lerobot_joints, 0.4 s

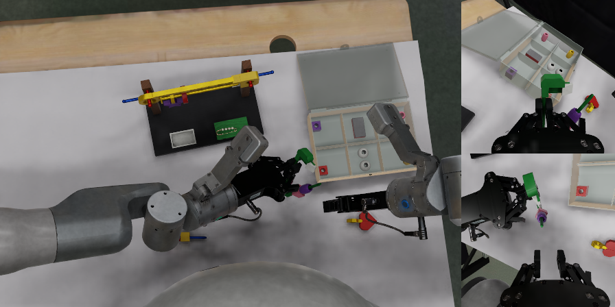R joints 37 82 -74 -128 127 35 -27, 231 -169 147, 6 51 -86, 4 -86 -51, 22. L joints -51 33 110 -100 -73 -9 13, 308 -109 100, 34 -83 -44, -80 -50 32, 5. Camera 133 11 1190, 19 -2 -98, -8 -100 0
{"right_j1.pos": 37.1, "right_j2.pos": 82.1, "right_j3.pos": -73.9, "right_j4.pos": -127.5, "right_j5.pos": 127.3, "right_j6.pos": 34.9, "right_j7.pos": -27.1, "right_grip.pos": 32, "left_j1.pos": -51.1, "left_j2.pos": 32.6, "left_j3.pos": 110.3, "left_j4.pos": -100.1, "left_j5.pos": -73.3, "left_j6.pos": -8.5, "left_j7.pos": 12.9, "left_grip.pos": 7}

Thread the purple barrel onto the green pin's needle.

{"right_j1.pos": 37.2, "right_j2.pos": 83.6, "right_j3.pos": -73.8, "right_j4.pos": -126.9, "right_j5.pos": 126.1, "right_j6.pos": 35.7, "right_j7.pos": -24.8, "right_grip.pos": 31, "left_j1.pos": -58.8, "left_j2.pos": 32.6, "left_j3.pos": 111.0, "left_j4.pos": -106.9, "left_j5.pos": -79.2, "left_j6.pos": 9.9, "left_j7.pos": 20.4, "left_grip.pos": 0}
